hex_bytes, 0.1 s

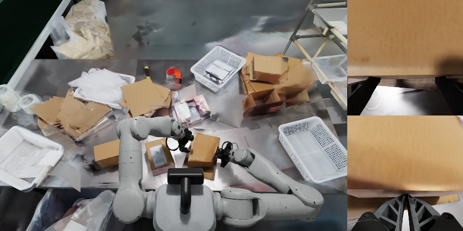R 250 1201 519, -43 80 42, 37 -27 89, 4. L 97 1196 576, 48 88 0, -26 14 -96, 82. Camera 1281, -1 83 56, 100 1 0

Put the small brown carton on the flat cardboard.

7BF80F7EF7FE80C7FDF367BF7EA7E5805816809000
